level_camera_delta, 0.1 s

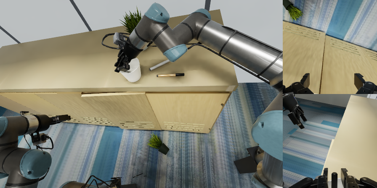R -239 436 461, -77 64 -1, -10 -11 99, 28. L -587 548 267, -8 89 45, -98 1 -17, 88. Camera 1394, -22 82 54, 97 26 0

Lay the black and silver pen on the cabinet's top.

R499500501500500500497
